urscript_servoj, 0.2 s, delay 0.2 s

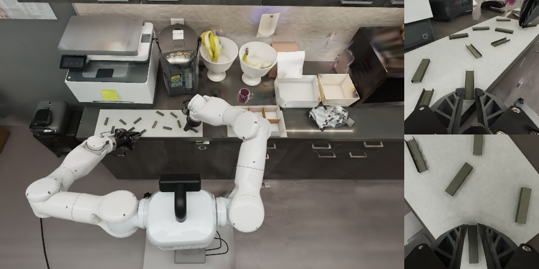R joints 22 -79 -48 -76 116 42 9, 516 -21 18, 16 20 -97, 79 -61 1, 12. L joints 22 -11 8 -93 -67 -2 -27, 474 268 11, 56 -63 -53, -75 -67 0, 14. Camera -158 -44 1167, 48 -3 -88, -3 -100 2
servoj([0.3830, -1.3715, -0.8374, -1.3197, 2.0194, 0.7415, 0.1623]) # right
rq_move(221) # right
servoj([0.3826, -0.1900, 0.1394, -1.6261, -1.1659, -0.0399, -0.4748]) # left
rq_move(215) # left

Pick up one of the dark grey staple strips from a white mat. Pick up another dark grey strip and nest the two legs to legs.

servoj([0.4708, -1.3107, -0.8437, -1.3806, 2.0325, 0.7698, 0.1650]) # right
rq_move(230) # right
servoj([0.3285, -0.1700, 0.1023, -1.7969, -1.1937, 0.0936, -0.3648]) # left
rq_move(230) # left
